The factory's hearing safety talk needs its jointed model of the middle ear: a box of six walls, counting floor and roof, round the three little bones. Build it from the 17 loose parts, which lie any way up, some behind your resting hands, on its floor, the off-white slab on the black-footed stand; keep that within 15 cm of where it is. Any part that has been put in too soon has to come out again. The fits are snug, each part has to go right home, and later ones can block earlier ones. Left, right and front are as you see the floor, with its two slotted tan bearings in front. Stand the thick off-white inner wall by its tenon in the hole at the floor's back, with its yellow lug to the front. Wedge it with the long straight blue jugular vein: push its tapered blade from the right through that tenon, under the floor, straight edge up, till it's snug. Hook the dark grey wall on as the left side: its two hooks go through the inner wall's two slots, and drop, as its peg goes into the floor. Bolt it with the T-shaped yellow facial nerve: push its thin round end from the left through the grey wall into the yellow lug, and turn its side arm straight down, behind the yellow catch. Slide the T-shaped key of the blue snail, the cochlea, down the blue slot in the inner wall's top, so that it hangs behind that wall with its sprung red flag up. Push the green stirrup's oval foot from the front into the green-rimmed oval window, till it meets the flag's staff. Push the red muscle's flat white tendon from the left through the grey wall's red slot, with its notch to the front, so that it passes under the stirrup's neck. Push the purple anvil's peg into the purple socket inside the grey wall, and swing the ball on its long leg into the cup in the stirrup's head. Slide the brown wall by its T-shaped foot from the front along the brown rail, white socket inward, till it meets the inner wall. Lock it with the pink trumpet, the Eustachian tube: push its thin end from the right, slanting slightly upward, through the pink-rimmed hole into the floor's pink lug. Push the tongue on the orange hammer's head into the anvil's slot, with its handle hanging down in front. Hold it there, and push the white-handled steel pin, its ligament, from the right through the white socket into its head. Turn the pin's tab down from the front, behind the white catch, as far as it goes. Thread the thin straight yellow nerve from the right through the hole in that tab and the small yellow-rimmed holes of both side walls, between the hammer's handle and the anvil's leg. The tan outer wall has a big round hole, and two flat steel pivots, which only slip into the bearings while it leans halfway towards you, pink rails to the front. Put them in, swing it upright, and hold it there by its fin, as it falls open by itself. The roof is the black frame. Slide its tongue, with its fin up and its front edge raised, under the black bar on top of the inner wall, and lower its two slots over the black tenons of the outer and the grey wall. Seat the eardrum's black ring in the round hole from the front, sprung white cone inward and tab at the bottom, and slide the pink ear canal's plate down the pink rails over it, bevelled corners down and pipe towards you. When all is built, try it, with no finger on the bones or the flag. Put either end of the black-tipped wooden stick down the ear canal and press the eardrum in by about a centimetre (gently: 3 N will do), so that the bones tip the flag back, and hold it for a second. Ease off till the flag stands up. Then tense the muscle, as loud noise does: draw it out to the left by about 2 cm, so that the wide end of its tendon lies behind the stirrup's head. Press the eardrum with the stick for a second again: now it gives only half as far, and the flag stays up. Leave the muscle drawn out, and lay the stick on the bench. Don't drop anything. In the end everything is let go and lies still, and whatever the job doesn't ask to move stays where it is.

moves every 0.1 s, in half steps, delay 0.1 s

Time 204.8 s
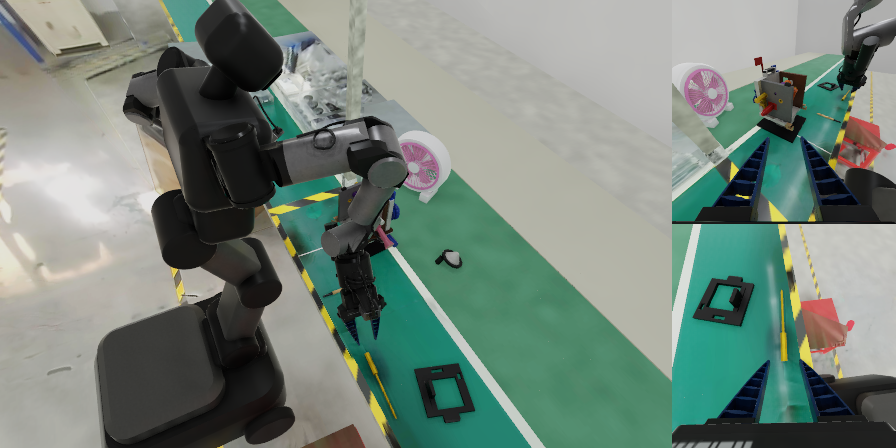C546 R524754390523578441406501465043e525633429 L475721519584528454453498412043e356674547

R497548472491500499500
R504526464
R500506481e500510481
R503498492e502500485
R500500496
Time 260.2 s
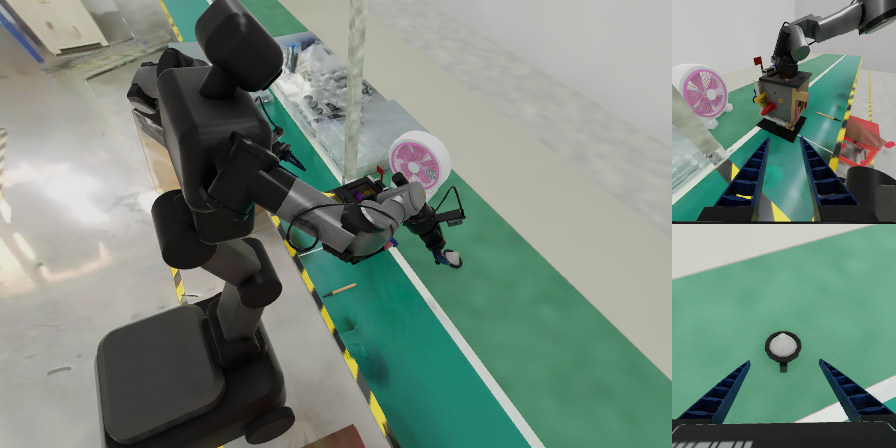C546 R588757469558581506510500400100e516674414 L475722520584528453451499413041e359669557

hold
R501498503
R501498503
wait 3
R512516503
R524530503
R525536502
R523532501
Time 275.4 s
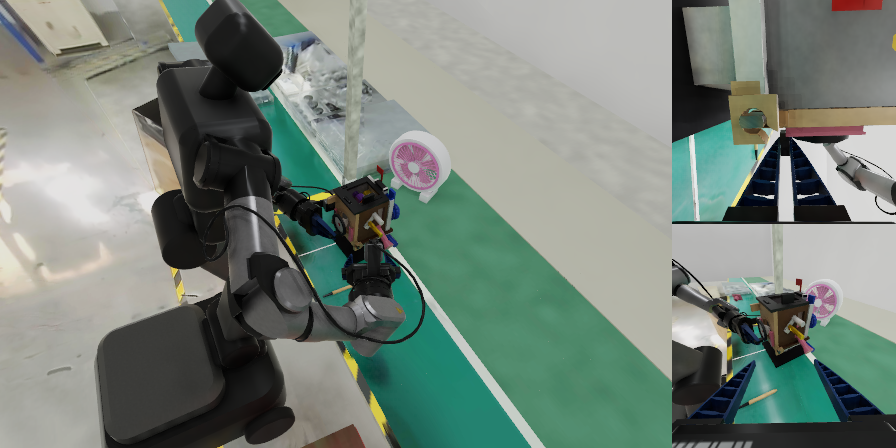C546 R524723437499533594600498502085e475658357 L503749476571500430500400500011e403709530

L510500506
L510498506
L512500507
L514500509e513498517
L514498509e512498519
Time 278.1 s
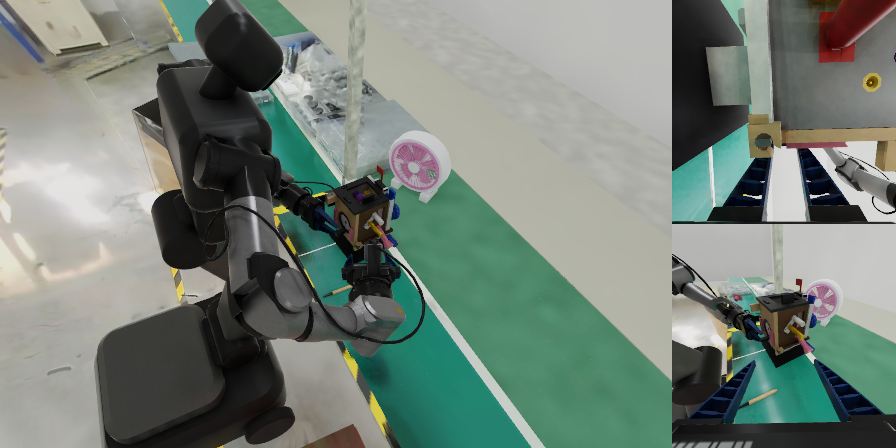C546 R524723437499533594600498502085e475658357 L503749484571501430500400499029e404707537

L446500567510506506500
L448500571516508508500
L446498584522510509500
L443498597524510511500
L442498610526510512500
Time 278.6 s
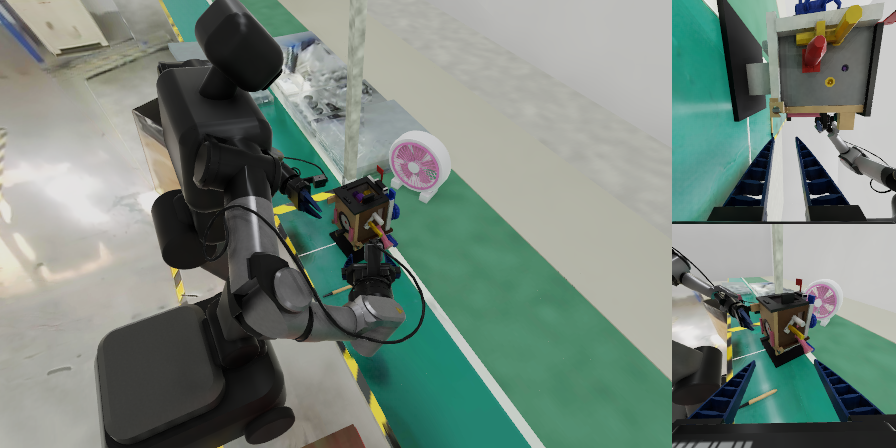C546 R524723437499533594600498502085e475658357 L489748502566514426506401486029e393699552

L440498613526510512500
L442496617527510513500
L445496617529510514500
L448496619533510511500e482434548
L447496621535510513500e484436540
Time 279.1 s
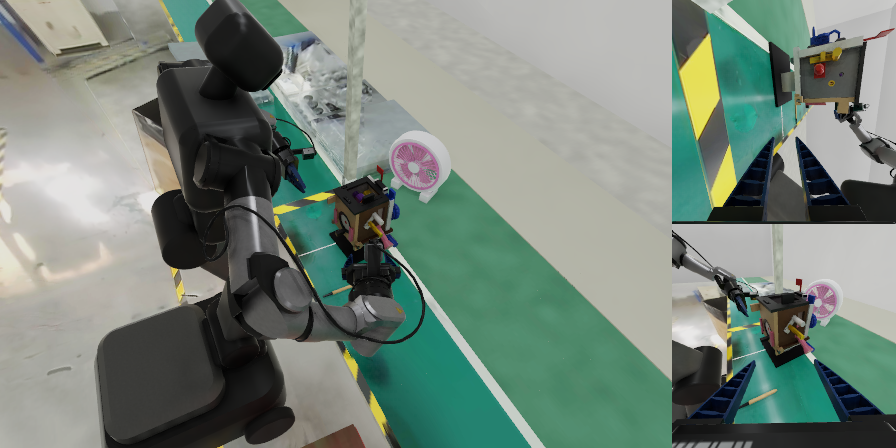C546 R524723437499533594600498502085e475658357 L475748532557540428515409462029e386681570

L447494621536510514500
L446492619539510513500
L444492618541512514500
L442494617543512515500
L442492617544514513500
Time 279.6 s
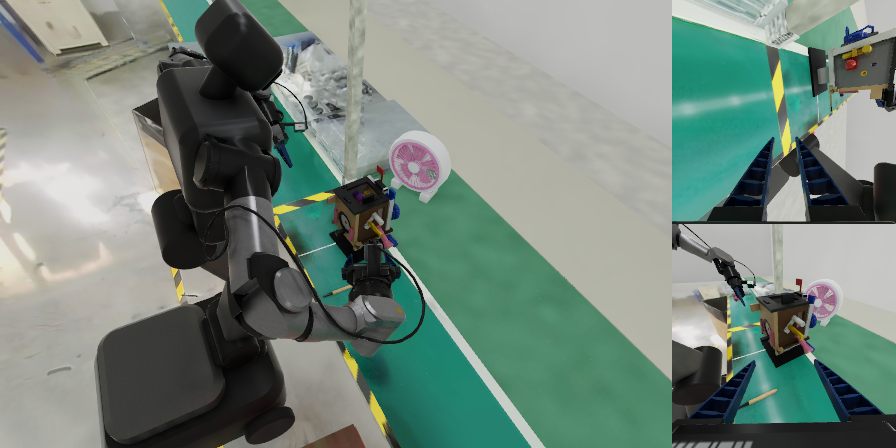C546 R524723437499533594600498502085e475658357 L461746562544569442519430432029e383663579

L442492617545514514500
L439490618547514516500
L438490617547516516500e491444504
L434490615545516514500e490452501
L435490613544516513500
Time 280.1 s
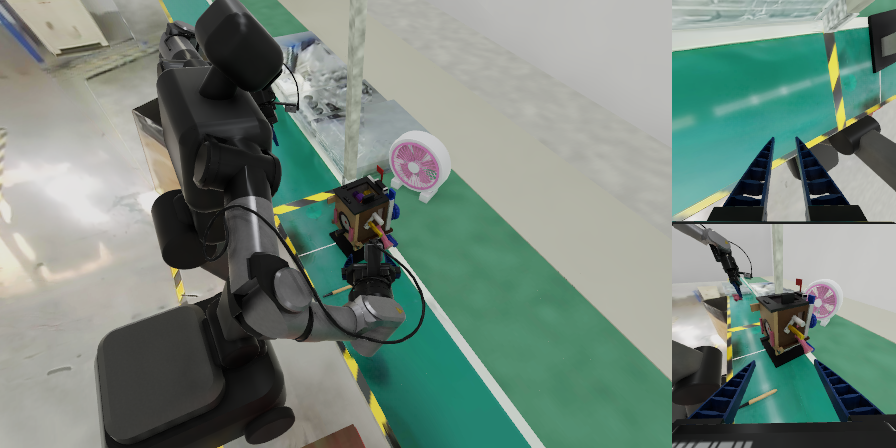C546 R524723437499533594600498502085e475658357 L446744593527592471515466407029e383646583

L433490614544516516500
L433490614541516517500
L434490612539518517500
L433492616539516517500
L434494615535514515500
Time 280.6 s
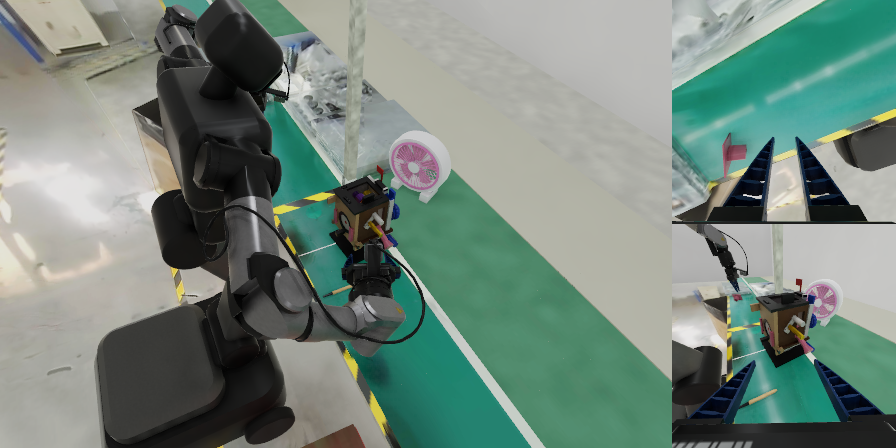C546 R524723437499533594600498502085e475658357 L430741623512599505501505400029e383636583

L434494615531514515500
L448504604525510513500e496546500
L463516592520506510500e500564500
L487536558511502502500
L500552531
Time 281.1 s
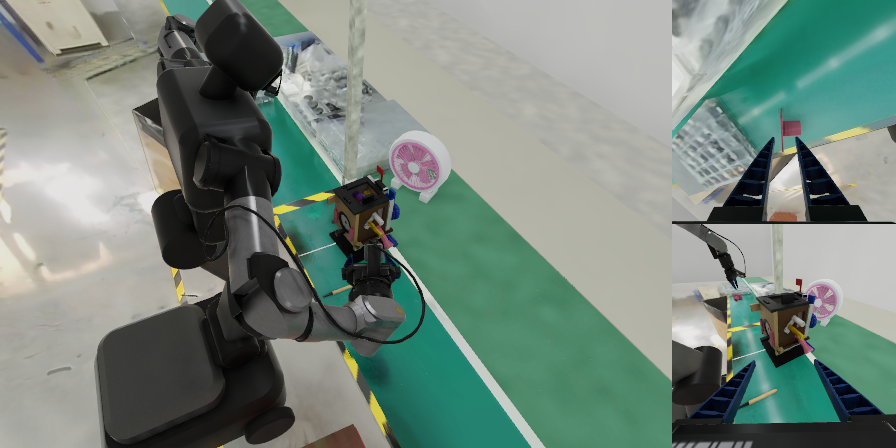C546 R524723437499533594600498502085e475658357 L417743649503596528489528405029e383643583

L500538507
L502512501
hold
hold
L496502500
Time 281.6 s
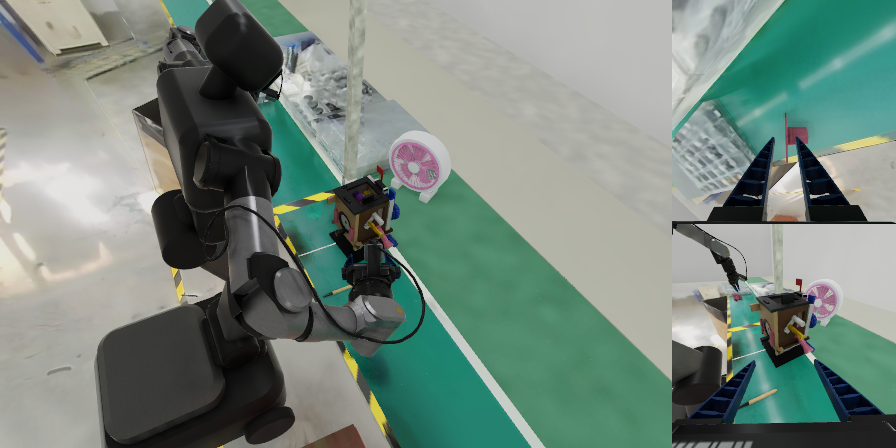C546 R524723437499533594600498502085e475658357 L417748651504596528489529405029e385651583

L496502500
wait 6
L498516503
L496532507
L498538506
L502532508
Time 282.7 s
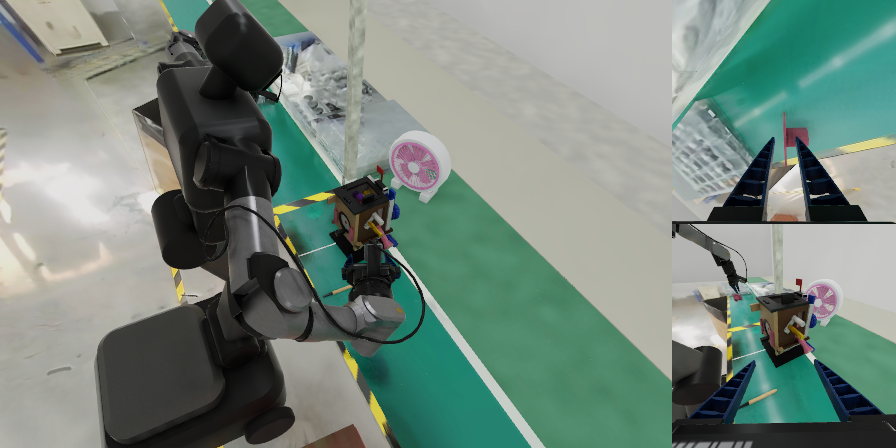C546 R524723437499533594600498502085e475658357 L416753652503596528489528405029e386654583

L504530509
L504530509
L505530510
L505530510
L505530510
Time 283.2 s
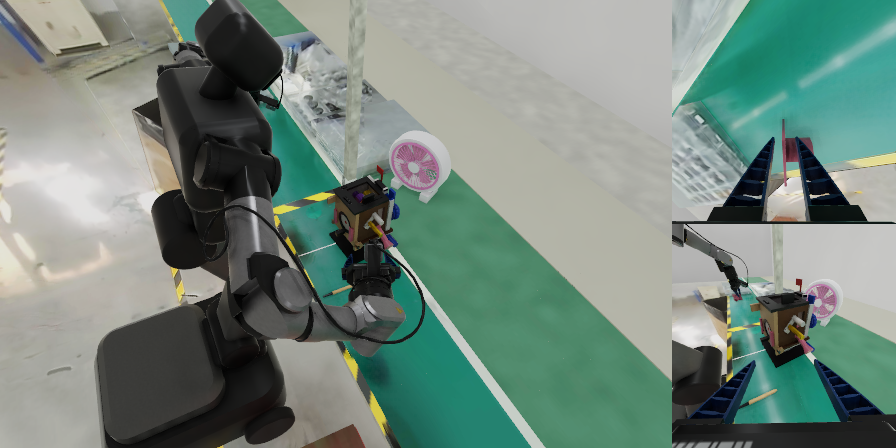C546 R524723437499533594600498502085e475658357 L416761654503596528489528405029e391662582

L505530510
L505518508501498498470
L505506503501498498470
L501498503501498498484
hold
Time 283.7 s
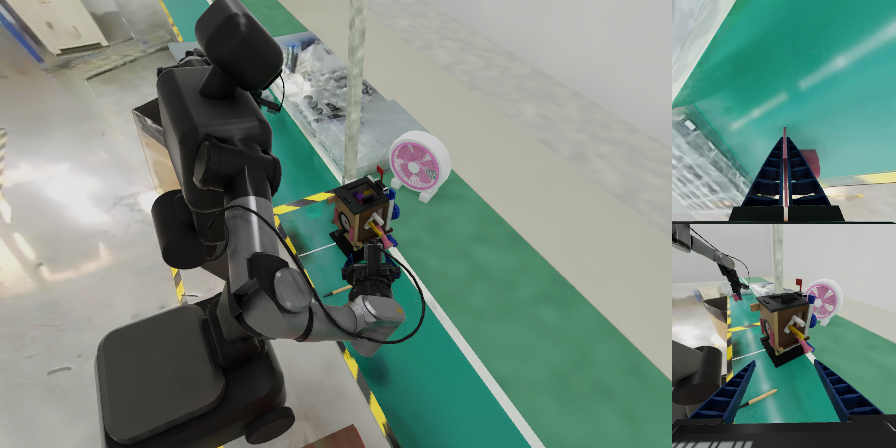C546 R524723437499533594600498502085e475658357 L417765656503596528490529405004e396667582

hold
hold
L502482501
L502464501
L501454503
L499456502
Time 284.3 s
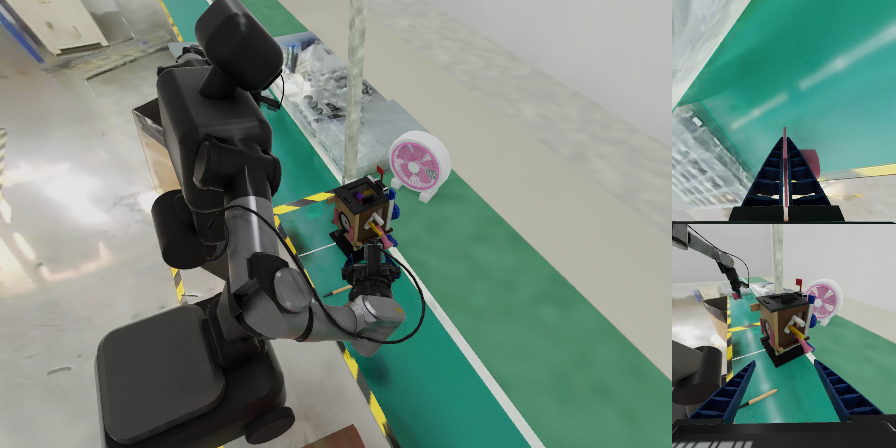C546 R524723437499533594600498502085e475658357 L417761656504596528491529405004e394664582

L499472502
L499488502
hold
hold
hold
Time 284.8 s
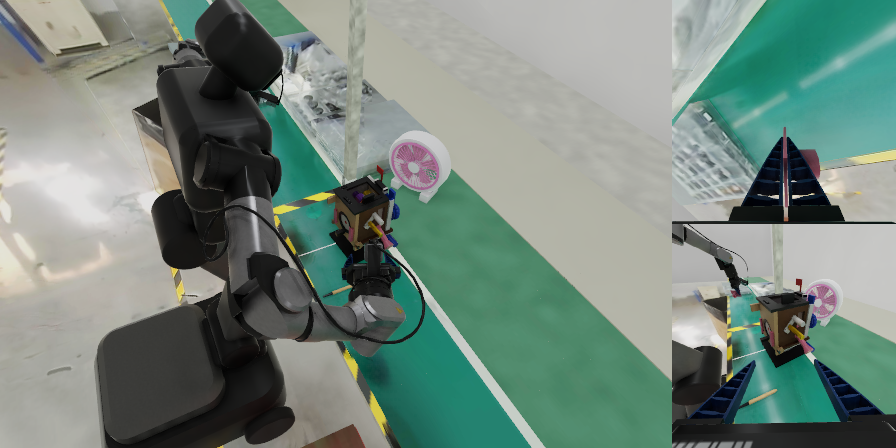C546 R524723437499533594600498502085e476658357 L417757656504596528490529405004e391660583

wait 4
R523490493498498511469 L509494475491508506496
R546478487498498522469 L519488448480514513496
R578448497484504521480 L534480417476530511496
R588428511472510518500 L543474395475542506496
R582404528467520510500 L538470380477550495496
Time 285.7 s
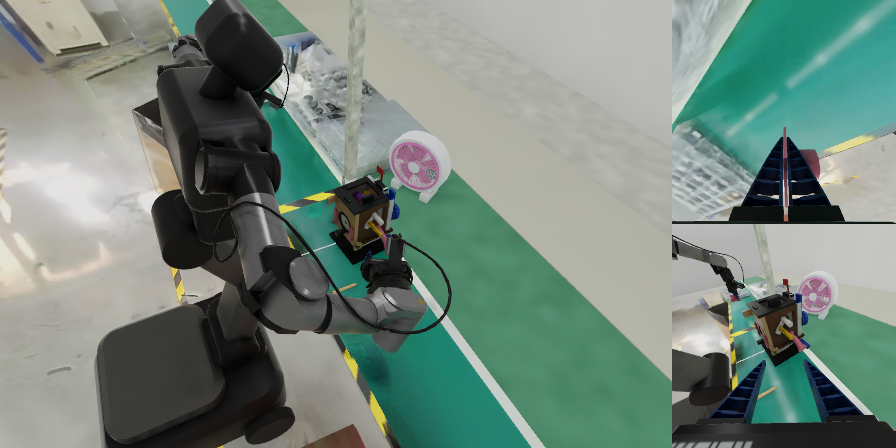C546 R535717436496540592599514498055e483652359 L422753643501599515474515404004e390655584

R570400532468528506500 L541466379481550481496
R526442523481516504500e508406510 L516480430490528489496
R505472515490520505500e471480489 L519478429489520484496e462470485
R512464503493528500500 L521482452492512483496e470482488
R525438497494542494500 L525474431489516476496
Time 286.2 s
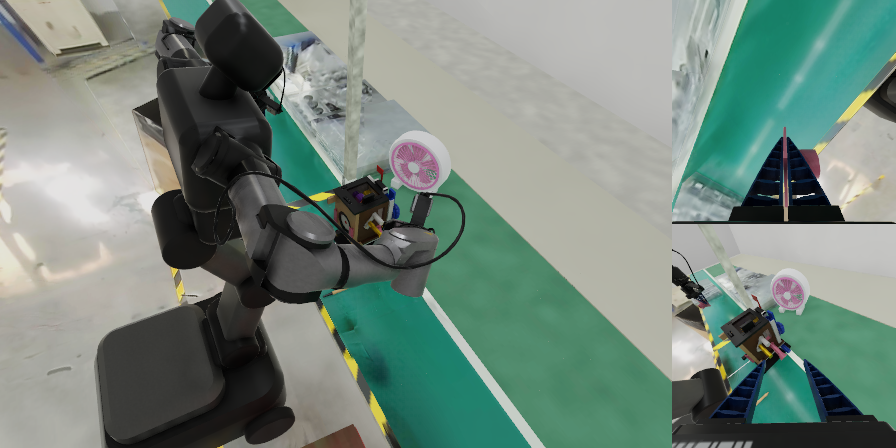C546 R548699441512556582595517474055e486629359 L431746619516599499448508415004e379644581

R518454497496532495500 L518482452494512484496
R501466510497528486500 L526472436487508480496
R497474519497538479500 L550456411479510466496
R498494537500524486500 L560444394471504460496
R507528542 L559442395468498461496
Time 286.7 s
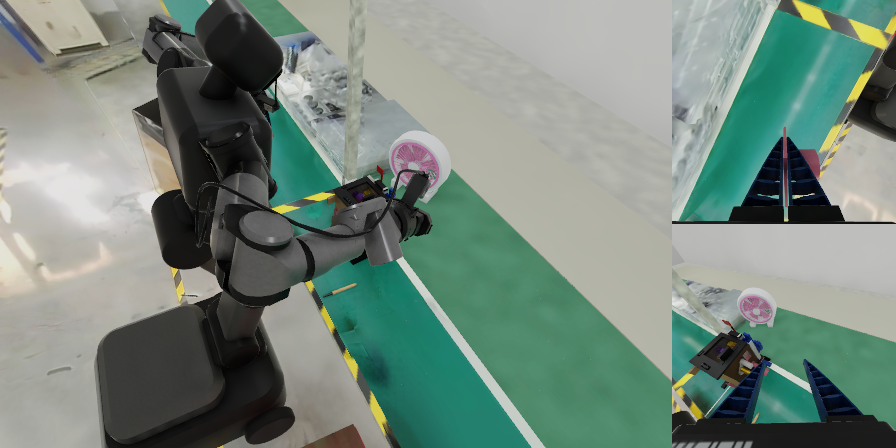C546 R553689444545554571583505444055e474625355 L441738600539591483441510420004e371641577

R507526526 L567436402465494461496e458554462
R500512507 L569436402461490464496e468558465
L576432406458486466496
L576432406457486468496
L578434407456484472496
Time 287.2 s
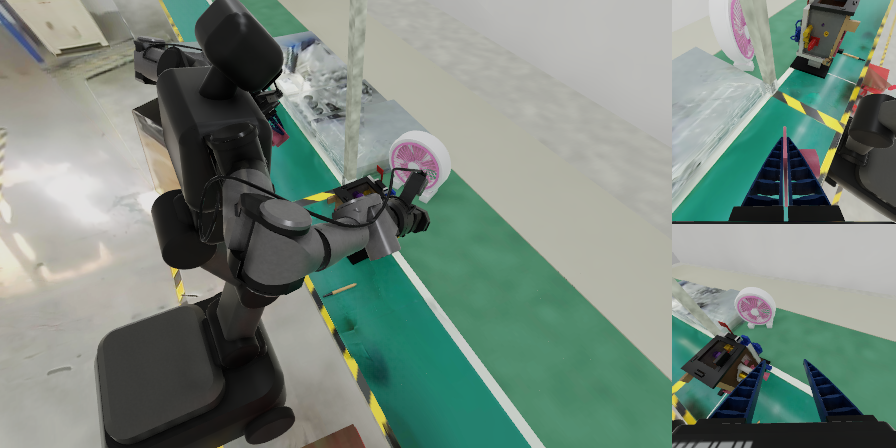C546 R553692448545554571582505443055e479622358 L459721574567563460450498413004e362653568

L579436406452482474496
L581436407451482476496
L579438408452482479496
L583438406455484481496e513564475
L583440406456486484496e521568478
